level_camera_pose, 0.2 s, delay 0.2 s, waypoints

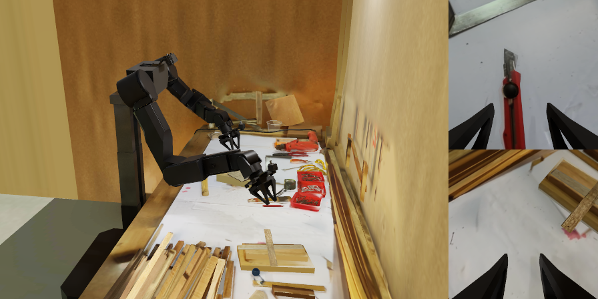R 166 701 1392, 47 72 -50, -73 0 -68, 37. L 53 739 2040, 41 88 -24, -49 -1 -87, 60. Camera 807, 0 34 94, 100 0 0
R541675598547572450427500432037 L513685760541588476451499413060

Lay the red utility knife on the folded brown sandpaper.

R541675598547572450427500432038 L514684761541588476451499413060
